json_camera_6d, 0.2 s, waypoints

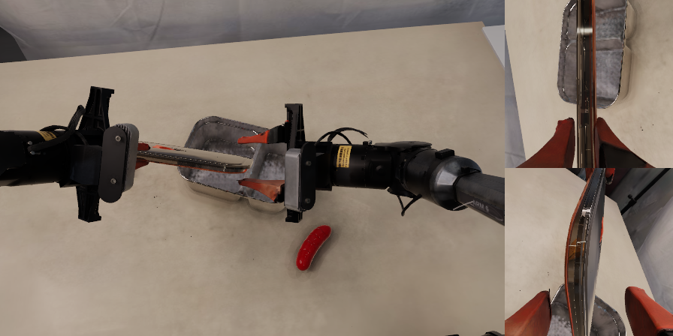R -5 -9 611, -92 -4 40, -1 -99 -13, 55. L -156 -19 573, 50 -4 87, -15 98 14, 14. Camera 717, 0 -50 -86
{"right": {"position": [-0.005, -0.009, 0.611], "rotation": [-0.401, 0.126, -0.907, -0.013, -0.991, -0.132], "gripper": 0.055}, "left": {"position": [-0.156, -0.019, 0.573], "rotation": [0.855, 0.197, -0.480, -0.150, 0.979, 0.136], "gripper": 0.014}}

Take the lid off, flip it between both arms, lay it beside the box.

{"right": {"position": [0.014, -0.006, 0.611], "rotation": [-0.423, 0.119, -0.898, -0.017, -0.992, -0.123], "gripper": 0.055}, "left": {"position": [-0.158, -0.020, 0.573], "rotation": [0.855, 0.204, -0.476, -0.149, 0.977, 0.152], "gripper": 0.000}}
